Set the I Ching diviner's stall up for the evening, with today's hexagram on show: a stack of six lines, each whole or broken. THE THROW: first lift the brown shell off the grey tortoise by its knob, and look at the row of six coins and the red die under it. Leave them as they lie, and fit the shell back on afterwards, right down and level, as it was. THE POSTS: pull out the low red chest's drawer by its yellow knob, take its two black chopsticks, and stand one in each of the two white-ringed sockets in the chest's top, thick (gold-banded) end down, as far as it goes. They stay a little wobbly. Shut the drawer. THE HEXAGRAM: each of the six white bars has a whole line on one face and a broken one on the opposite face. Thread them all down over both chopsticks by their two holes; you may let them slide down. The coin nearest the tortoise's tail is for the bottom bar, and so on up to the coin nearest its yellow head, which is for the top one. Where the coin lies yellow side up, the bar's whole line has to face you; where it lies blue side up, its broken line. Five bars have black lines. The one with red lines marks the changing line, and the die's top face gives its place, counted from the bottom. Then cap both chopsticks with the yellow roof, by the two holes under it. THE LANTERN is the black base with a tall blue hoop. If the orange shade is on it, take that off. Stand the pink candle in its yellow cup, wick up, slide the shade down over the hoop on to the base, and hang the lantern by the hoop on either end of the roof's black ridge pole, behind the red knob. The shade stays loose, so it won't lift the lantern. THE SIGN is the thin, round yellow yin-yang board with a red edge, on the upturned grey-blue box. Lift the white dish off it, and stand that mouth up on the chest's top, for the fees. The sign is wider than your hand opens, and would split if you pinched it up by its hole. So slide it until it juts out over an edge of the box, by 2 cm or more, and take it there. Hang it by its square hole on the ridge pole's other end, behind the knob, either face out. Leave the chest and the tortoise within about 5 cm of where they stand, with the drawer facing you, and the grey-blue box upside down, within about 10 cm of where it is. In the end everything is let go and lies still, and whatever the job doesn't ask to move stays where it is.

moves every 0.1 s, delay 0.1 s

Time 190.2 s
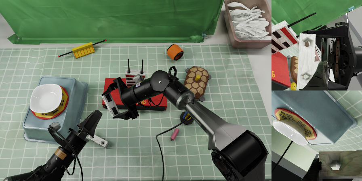C563 R473664321425566498544548424082 L467646308555492583530409471058

R508490510510499496490 L511469494504506494505
R509488511511499495490 L512465492505507494505
R511485513513498494490 L514457490506508493500
R508487510510498496490 L512467493505506495500
R507487509510498495490 L512468491505507497505
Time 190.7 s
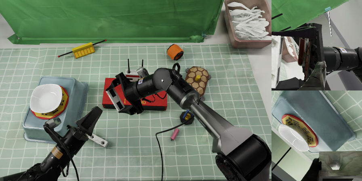C563 R477660325430571506549555432082 L470632305559481578519409463062

R507487510511498494490 L515465488506508498505
R508485511514498494490 L516458486508509498500
R506487508511498496490 L513468489506507498500
R504486508512498495490 L515469486507509501505
R504483511514498494490 L518468482508510503505
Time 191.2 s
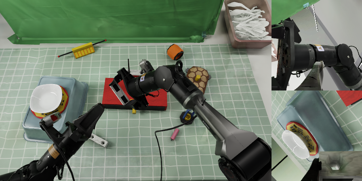C563 R481657328435575514555559441082 L475620301565473571513412454068

R504482511515498493490 L519468481509511504500
R505478514518497492490 L522473479511511508505
R505476515520497491490 L525479476512513512505
R504475516522497489490 L525492477511512516507
R504474516523497488490 L523504479510511519505
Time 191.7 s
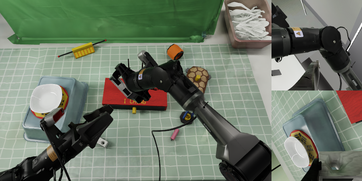C563 R483649333446578532567563460082 L484611292580473553515424437077

R503475516523498488490 L519520485506508521507
R503476516522498487490 L516530489504507523505
R502478515521498488490 L511538494500505522507
R501481515520498488490 L507541497497503521505
R501488512515499490490 L504534499496502516500
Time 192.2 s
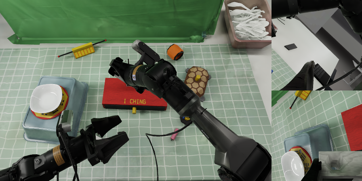C563 R484642338457576550578558478082 L489622288589493545530433432086

R501490513514500490490 L502538501494501515505
R501492514514500489490 L500543502492500516505
R500494513513500489490 L499543503492500515500
R501497514513500489490 L497545502491499515505
R502498515513500488490 L495546503490499515505
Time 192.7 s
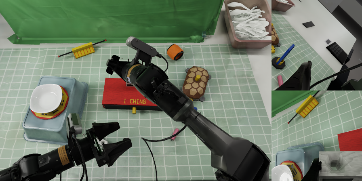C563 R486639342469571563587548489082 L488638288588516544543437436093

R503499515512500488490 L495544503490498515500
R503502516512500487490 L493546502489498516505
R504504517512501486490 L492548502488498516505
R504505517511501487490 L492547502489497516500
R506508518511501486490 L490547502489497516500
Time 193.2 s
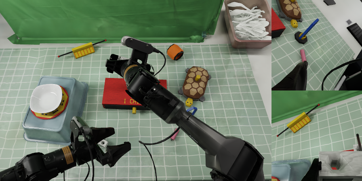C563 R488639348480565573594535494082 L485653289583536543556440443099

R507510519511501484490 L488547502489497517500
R506510518510501485490 L488543502490497516500
R505511520509501485490 L485543502490498517500
R506512521509501485490 L483544501490498518500
R506511519508501486490 L484539500491499516500
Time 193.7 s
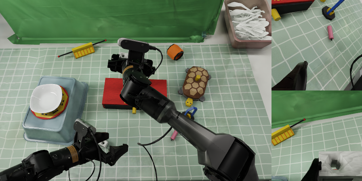C563 R492643355495558581599514496082 L479670290570559540571449451099

R507512520508501486490 L482540500491499517500
R508513521508501486490 L479541501492499520500
R506511518506501488490 L483534500492499516500
R504507513504500493490 L479534500493500518500
R502503508502500497490 L475536501492500521500
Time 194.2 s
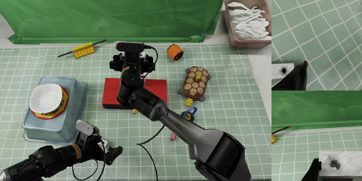C563 R494647360504553585600500496082 L473682291556574536580461455099

R501501505 L472537502491501523500
R500501504 L471534503492501523500
R500501504 L481520503495501516500
R500501504 L484515505496501514500
R500501503 L485512507496500514500
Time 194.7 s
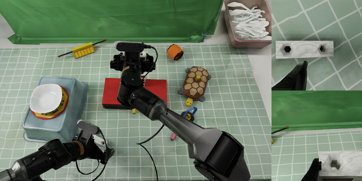C563 R494647361504552585600500496082 L462695292533590528587482455099

R499501502 L487510506496500511500
L488508506496500511500
L489507506496500510500
L489506506496500510500
L491505505497500508500
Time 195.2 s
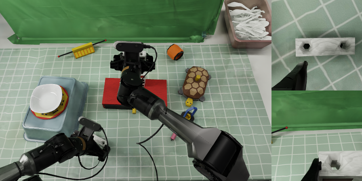C563 R494648361504552585600499496082 L458697294522594526588492454099

L493504505497500507500
L493503505498500507500
L492503506498499507500
L492503506498499508500
L494502504497499506500
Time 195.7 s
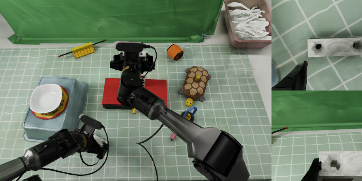C563 R494647361504552585600499496082 L456698296515596525588499452099

L496501503498498504500
L498501501498498502500
L499502500498498501500
L499502500
L499502500
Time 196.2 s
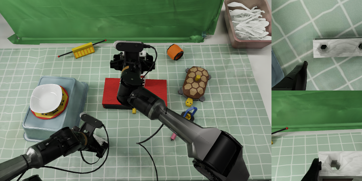C563 R494647361504552585600499496082 L455698297512596524588501452099

hold
hold
hold
hold
hold
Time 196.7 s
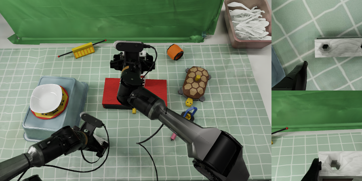C563 R494647361504552586600500496082 L455699297511597523588501453099

R501504500
R501507499
R501510499501500500490
R502513499
R501516499
R501516499
R501513499
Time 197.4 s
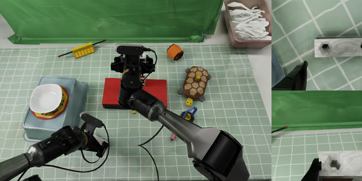C563 R494652361504551586600500495082 L455699297511597523588501453099

R501513499
R501512500
R501513500
R501514500
R502514500
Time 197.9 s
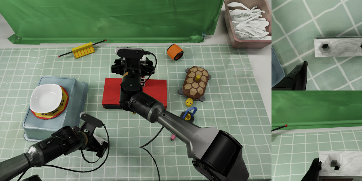C563 R494655361504550586600500496082 L455699297511597523588501453099

R502514500
R502511500
R502508500
R502506499
R502506499
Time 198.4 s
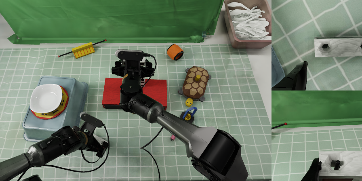C563 R494657362503550586600500496082 L455699297511597523588501453099

R502506499
R502504500
R502502500
hold
hold
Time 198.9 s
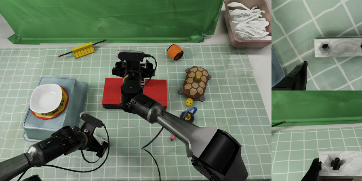C563 R495658361504551586600499496082 L455699297511597523588501453099

hold
hold
hold
R500500500500500500517 L502510504
R500500500500500500517 L504521507
R500500500500500500515 L505526509
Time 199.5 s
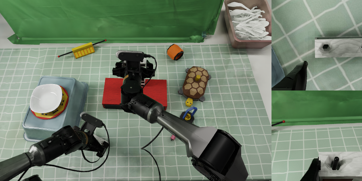C563 R495658361504551586600499496097 L456702298511597522589500454099

L504528508502500499500
R500496492 L502522506
R500492487 L501517504
R500490483 L501512503
R499491486 L500508502
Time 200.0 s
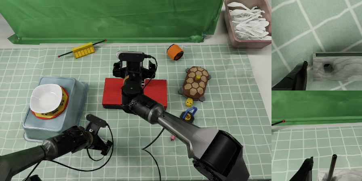C563 R495657359503551586600500497098 L457709300512597523589500455099

R500493487 L499505501
R502494488 L498503500
R502494488 L498502499
R502494488 L498502499
R502495488 L499502499
